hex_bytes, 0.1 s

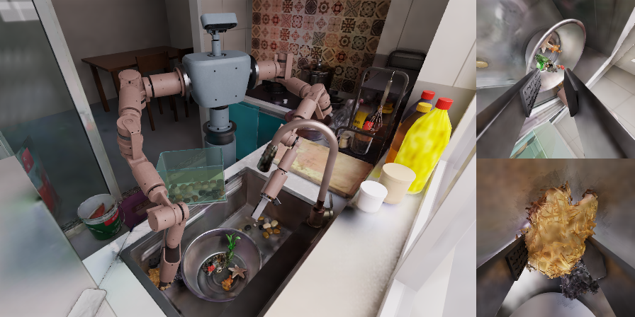R -272 852 479, -31 94 -11, -23 4 97, 57. L 66 703 644, -52 65 -56, -1 -66 -75, 30. Camera 706, 0 56 83, 100 0 0

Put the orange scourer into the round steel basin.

8058037C08008008005E6800800800800800800A4E
